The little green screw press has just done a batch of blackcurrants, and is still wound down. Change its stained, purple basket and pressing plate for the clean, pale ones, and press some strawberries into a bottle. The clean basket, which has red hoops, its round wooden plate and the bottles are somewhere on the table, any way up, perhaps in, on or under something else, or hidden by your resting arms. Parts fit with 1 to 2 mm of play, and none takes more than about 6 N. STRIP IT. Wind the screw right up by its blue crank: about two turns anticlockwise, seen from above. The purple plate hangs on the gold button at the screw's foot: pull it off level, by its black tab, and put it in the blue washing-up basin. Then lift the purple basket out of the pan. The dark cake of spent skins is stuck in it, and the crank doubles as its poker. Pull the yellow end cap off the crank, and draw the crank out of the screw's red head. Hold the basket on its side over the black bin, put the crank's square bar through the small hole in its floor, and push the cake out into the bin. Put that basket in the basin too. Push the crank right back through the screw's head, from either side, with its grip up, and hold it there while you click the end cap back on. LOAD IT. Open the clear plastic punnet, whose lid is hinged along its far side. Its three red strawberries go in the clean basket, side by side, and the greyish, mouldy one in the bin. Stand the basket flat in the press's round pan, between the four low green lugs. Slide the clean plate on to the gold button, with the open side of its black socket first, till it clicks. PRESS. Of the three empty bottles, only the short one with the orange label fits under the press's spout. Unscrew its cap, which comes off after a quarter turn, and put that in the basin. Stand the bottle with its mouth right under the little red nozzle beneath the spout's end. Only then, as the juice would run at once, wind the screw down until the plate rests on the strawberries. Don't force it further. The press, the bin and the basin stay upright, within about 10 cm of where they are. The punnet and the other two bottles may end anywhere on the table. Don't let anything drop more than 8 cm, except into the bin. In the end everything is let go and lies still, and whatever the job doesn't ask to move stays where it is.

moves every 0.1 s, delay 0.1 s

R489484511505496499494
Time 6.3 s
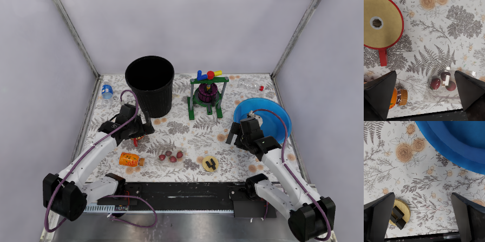C559 R566713353502580560595518473087 L456707361516580557596473511088

R479469523511492498494
R470453534517489497489
R466440544522488496493
R468435549525488496489
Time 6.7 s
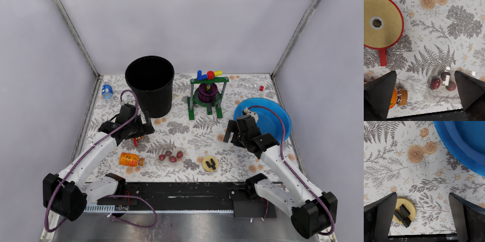C559 R558707357496576565597518485076 L456707361516580557596473511088

R468433550526488496493
R468432550527488496489
R467432550527488496493
R466431549527488496489
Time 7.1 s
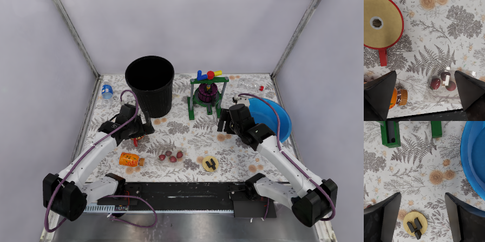C559 R548692369488564576599516501064 L456707361516580557596473511088

R466429549527488497493
R476443537522491498489
R476442536522491498493
R473440536523489498495
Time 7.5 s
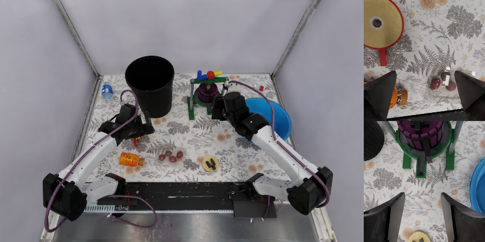C559 R540680379482552584598511514052 L456707361516580557596473511088

R465432541525487498500
R471442533521489500500
R470440532522488500500
R470444532521488500500
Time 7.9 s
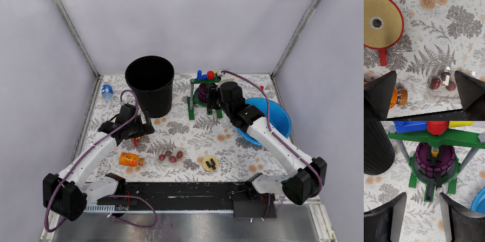C559 R533669389475540588597505525052 L456707361516580557596473511088

R465442539522487500500
R471454534519490500500
R480467524515493501500
R488475515511496502500
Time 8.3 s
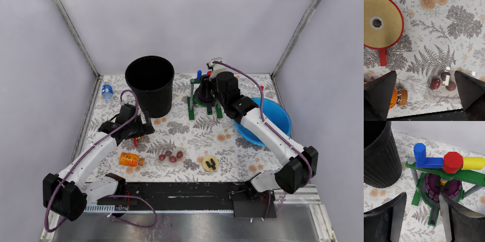C559 R525662398467532589594500534052 L456707361516580557596473511088

R491476512510497503500
R491478513509498503500
R491479513509498503500
R492479513509499503500
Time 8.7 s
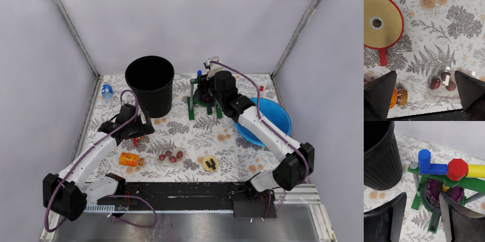C559 R523663400466531589593499536052 L456707361516580557596473511088

R494476510509499504500
R495474508509499504500
R496474507509499504500
R496474507508499503500
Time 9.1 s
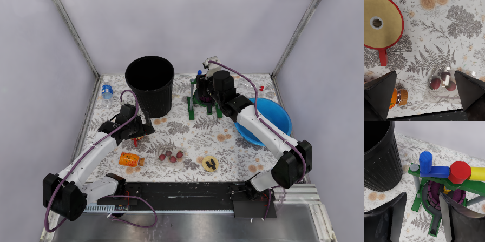C559 R523664401466531589593499536052 L456707361516580557596473511088

R496475506508499503500
R497476506508499503500
R497478505507499503500
R498484504505499502500
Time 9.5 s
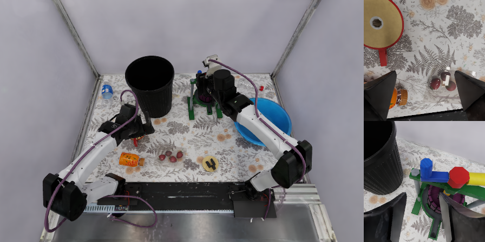C559 R522660402465526590593499537052 L456707361516580557596473511088

R500490502503500501500
R500497501
R501502500
R502504500
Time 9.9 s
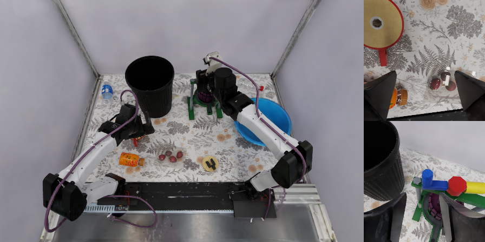C559 R521656402464522591593499537052 L456707361516580557596473511088

R502504500
R501504500
R501504500
R502504500
R501504500
R501504500
R501504500
R500503510499501500490
R498502517499501500490
R497500522499501500493
R496496520
